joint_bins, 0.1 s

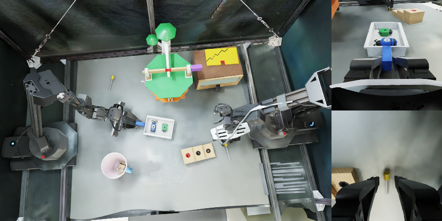R joints -1 -9 59 20 43 69, -59 -271 24, -25 -3 -97, 10 -99 1, 26. L joints 34 30 59 50 -71 -1, 63 101 16, -27 -91 -32, -96 28 1, 16. Camera -184 -12 1019, 28 -1 -96, -9 -100 -1

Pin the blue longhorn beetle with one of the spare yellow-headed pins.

128 129 128 129 127 126 108 128 128 128 128 128 128 0
